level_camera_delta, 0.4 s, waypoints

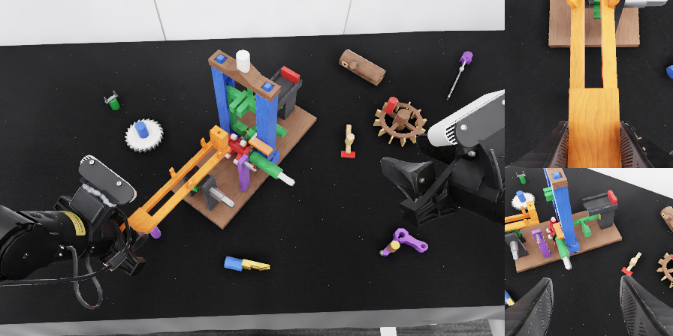R 166 409 228, -44 61 66, 84 2 54, 48. L -188 572 202, 25 90 35, 79 2 -62, 36. Camera 704, -2 88 47, 100 2 0

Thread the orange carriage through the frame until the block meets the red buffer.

R500500500500500500501 L510499509501501499464
